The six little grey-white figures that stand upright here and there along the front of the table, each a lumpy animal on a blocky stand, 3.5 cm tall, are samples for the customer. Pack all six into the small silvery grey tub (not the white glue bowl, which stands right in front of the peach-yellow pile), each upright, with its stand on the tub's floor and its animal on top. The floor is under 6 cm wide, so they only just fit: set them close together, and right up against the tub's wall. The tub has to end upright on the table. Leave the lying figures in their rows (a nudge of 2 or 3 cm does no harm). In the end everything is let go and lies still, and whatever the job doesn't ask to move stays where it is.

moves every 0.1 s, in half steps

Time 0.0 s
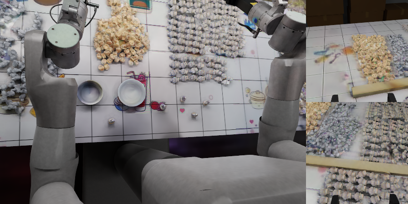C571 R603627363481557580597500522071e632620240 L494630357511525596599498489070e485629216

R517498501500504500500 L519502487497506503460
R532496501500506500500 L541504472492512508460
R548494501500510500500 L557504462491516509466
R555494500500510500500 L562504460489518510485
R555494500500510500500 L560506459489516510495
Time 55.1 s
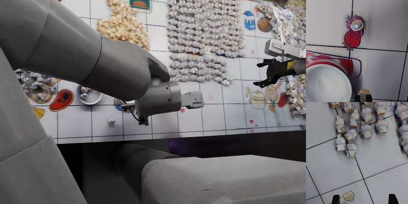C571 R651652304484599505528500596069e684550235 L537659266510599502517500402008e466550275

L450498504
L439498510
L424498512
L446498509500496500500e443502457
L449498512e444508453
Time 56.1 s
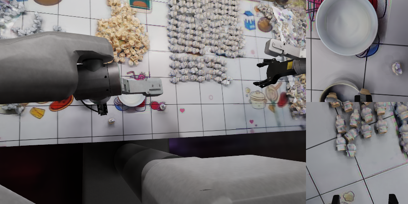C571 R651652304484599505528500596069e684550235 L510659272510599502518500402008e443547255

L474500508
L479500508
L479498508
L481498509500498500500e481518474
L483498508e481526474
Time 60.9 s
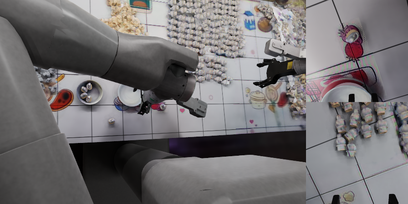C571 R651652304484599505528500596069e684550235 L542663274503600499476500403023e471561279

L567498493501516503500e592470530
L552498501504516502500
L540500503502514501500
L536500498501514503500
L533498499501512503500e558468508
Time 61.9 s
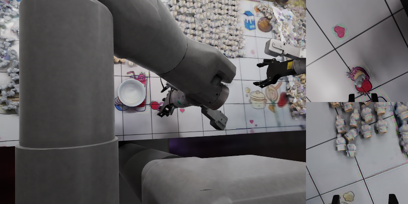C571 R651652304484599505528500596069e684550235 L560663272500600500455500410023e497552284

L511498500499508502500
L511498500500508500500
L510500502502510501500
L506498501502506501500
L502498501
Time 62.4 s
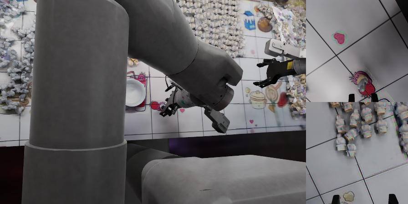C571 R651652304484599505528500596069e684550235 L563663272500600500450500413023e501550284

hold
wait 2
L501514498
L500528500
L499532497
L499528497
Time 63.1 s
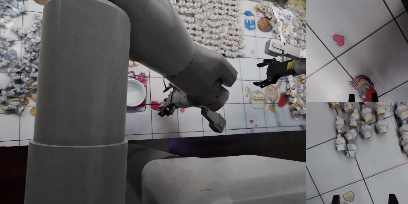C571 R651652304484599505528500596069e684550235 L562667273500600501450500413023e502553284

L501520498e495526502
L501514498e491522500
L502506496498500499483
L500502500498500499483
L500500500498500499490
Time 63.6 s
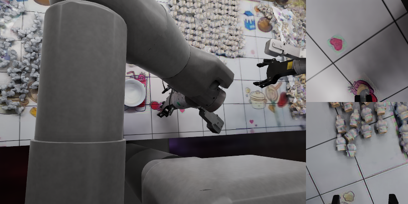C571 R651652304484599505528500596069e684550235 L563670272500600500450500414007e502556284

hold
hold
hold
L499486502
L499474502
L496460498501496498500
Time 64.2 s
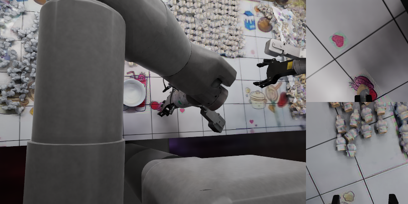C571 R651652304484599505528500596069e684550235 L562666273500600500450500413007e500554284

L490454493500494500500
L475462487500492500500
L464470482501488498500
L445484476498488499500
L438494472498490499500
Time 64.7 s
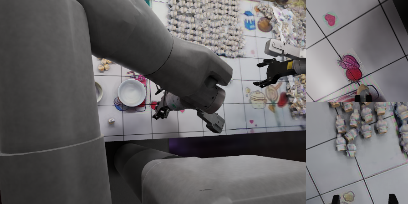C571 R651652304484599505528500596069e684550235 L553659270500600501458501409007e489551283

L449500477498492499500e464482493
L446502478497494501500e469468491
L433498492501494503500
L424500488499492502500
L453500492
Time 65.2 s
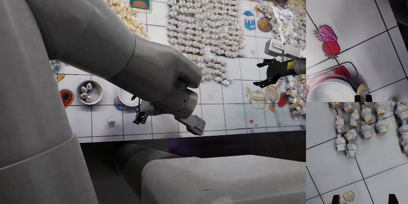C571 R651652304484599505528500596069e684550235 L538659266499600500464500407007e477547280

L454500499500494500500e472468485
L442498507501492498500e460462476
L423498511499492502500
L452500505
L453500512500492500500e454496475
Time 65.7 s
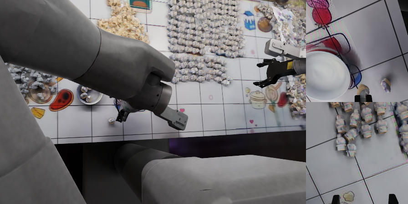C571 R651652304484599505528500596069e684550235 L525659268500600500469500405007e467541274

L443498520501492498500e438498463
L436500520500490500500
L447500520500490500500
L454498519499490502500e452510465
L462498520500492500500e452520465
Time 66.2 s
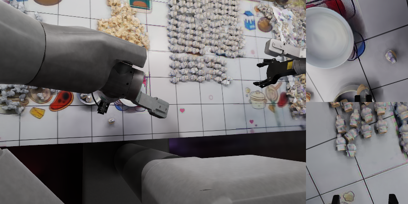C571 R651652304484599505528500596069e684550235 L512659273499600500475500403007e455540266

L477500512499492497500
L480500511500494500500
L482500512500494500500e472522479
L485500509e467530476
L489502504498494499500
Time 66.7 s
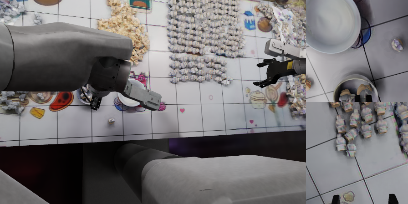C571 R651652304484599505528500596069e684550235 L506659276500600500480500402007e447544260

L489502506500494500500
L493500506
L491500505500496500500e480524482
L489500506500494500500e477528479
L496502500499494497500
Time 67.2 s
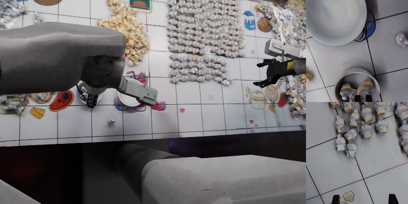C571 R651652304484599505528500596069e684550235 L504659277500600500484500401007e444548257

hold
hold
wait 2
L502514501500504500500
L501530503500506500500
L498536499499506502500
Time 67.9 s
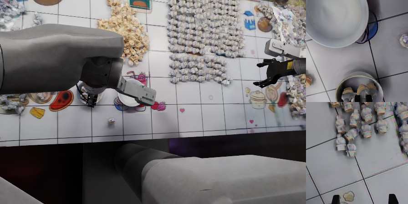C571 R651652304484599505528500596069e684550235 L504663278500600500482501402007e444550257

L499534497499508502500e498534504
L500526496e495536498
L501522492
L500514496
L500510496
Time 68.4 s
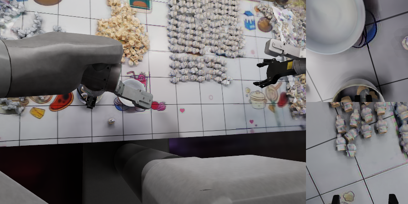C571 R651652304484599505528500596069e684550235 L504668277500600500480500402007e444555258

L500506496e492516492
L500504496e491518490
L502502496498498499505
L502502496498498499505
hold
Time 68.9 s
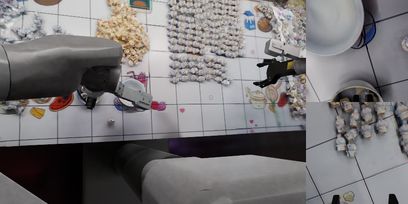C571 R651652304484599505528500596069e684550235 L504669277500600500480500402011e443557257

hold
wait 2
L500486500
L500474500
L503466499503504499500
L507466494503506499500
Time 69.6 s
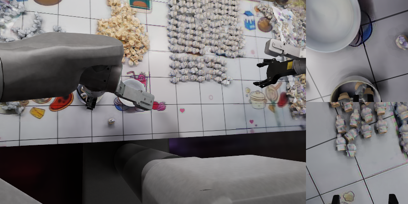C571 R651652304484599505528500596069e684550235 L504664276500600500479500402011e442556256

L516480483500510500513
L522494475500512500513
L534500458500512500508e510520513
L537502451500512500500e512528516
L533502460500510500500
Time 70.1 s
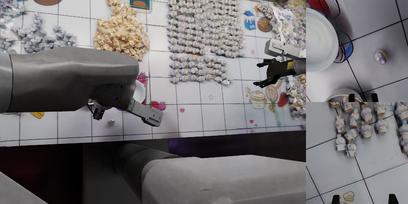C571 R651652304484599505528500596069e684550235 L510663268500600500471500404023e444557258

L526500470500508500500
L526500472500508500500
L523500473498508499500
L519500478498506499500
L514500484500506500500
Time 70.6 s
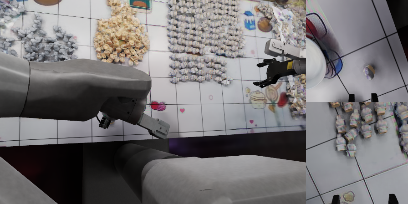C571 R651652304484599505528500596069e684550235 L515663262499600500466500406023e447560261

L514500484500506500500
L513500486498506499500
L512500488498506499500e515492515
L509500491e513488515
L505498494500506500500
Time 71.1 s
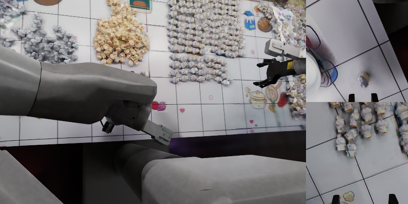C571 R651652304484599505528500596069e684550235 L517663259500600499462499407023e449560264

L506498492499508502500
L504498495
hold
hold
hold
L499514502503500499500
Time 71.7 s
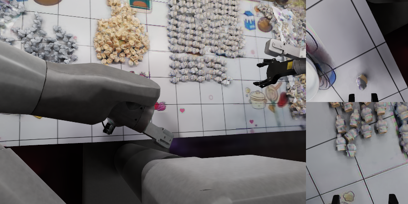C571 R651652304484599505528500596069e684550235 L518663259499600499460499408023e451560265

L499528502
L497532497
L498528499
L498520499
L498514499
